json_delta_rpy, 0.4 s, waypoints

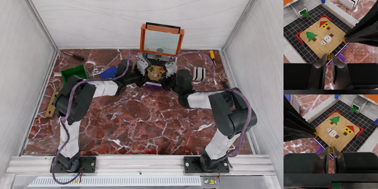R 426 -114 93, 79 52 -34, 55 -83 0, 9. L 440 -41 92, 52 -78 -35, -83 -55 0, 9. Camera -120 2 857, 51 -1 -86, 0 -100 1

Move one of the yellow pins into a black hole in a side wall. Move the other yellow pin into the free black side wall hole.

{"right": {"position": {"x": 0.0, "y": 0.0, "z": 6.9}, "rotation": {"roll": 0.2, "pitch": -0.7, "yaw": 0.0}, "grip": 0.00}, "left": {"position": {"x": 0.7, "y": -0.4, "z": 36.3}, "rotation": {"roll": -2.0, "pitch": -3.4, "yaw": 0.1}, "grip": 0.00}}
